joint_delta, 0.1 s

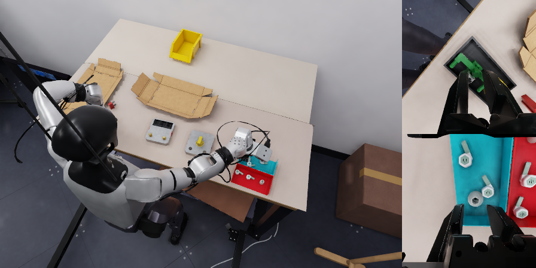R joints -54 -41 -28 54 91 29 -84, 316 -360 34, 11 -15 -98, -99 5 -12, 32. L joints -112 68 -128 -5 94 -63 21, 213 248 44, -17 18 -97, 70 72 1, 18. Camera -145 -360 937, 46 19 -86, 38 -92 0

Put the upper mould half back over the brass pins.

R548502468352570582422501 L497498499500500498506507
